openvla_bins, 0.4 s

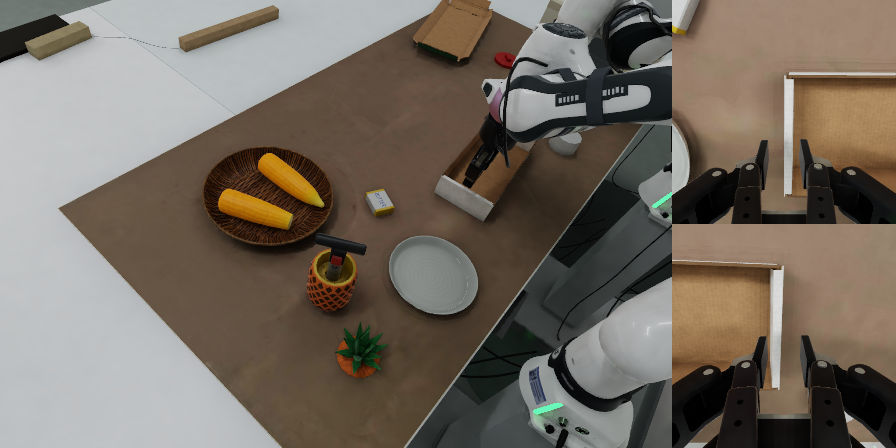R 485 -294 1147, -9 53 84, 56 -67 48, 30. L 297 -100 971, -19 60 78, 58 -57 58, 30. Camera 761, 13 -60 -79

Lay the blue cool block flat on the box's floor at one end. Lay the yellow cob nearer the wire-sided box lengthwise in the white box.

153 106 153 132 75 70 89 65 134 116 136 114 124 120
